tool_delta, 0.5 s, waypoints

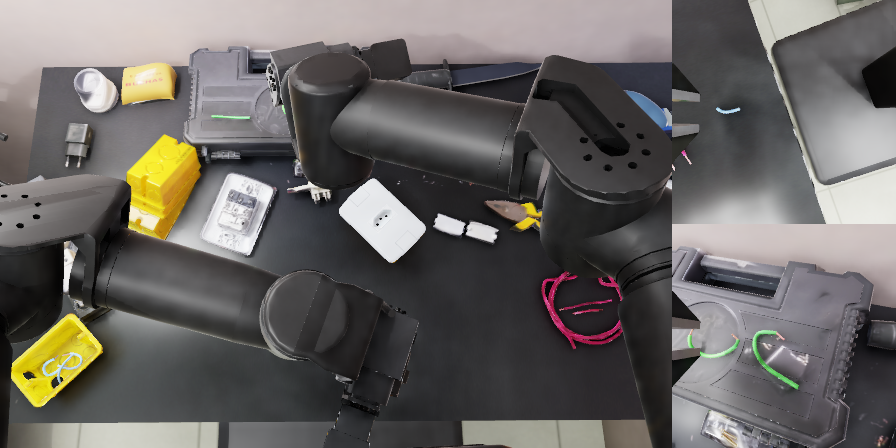R -58 745 411, -17 93 33, 24 37 -90, 15. L 42 784 33, 0 100 0, -94 0 34, 18. Camera 862, 0 96 28, 100 0 0

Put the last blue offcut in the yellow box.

R500500500500500500499 L513498556500500503501
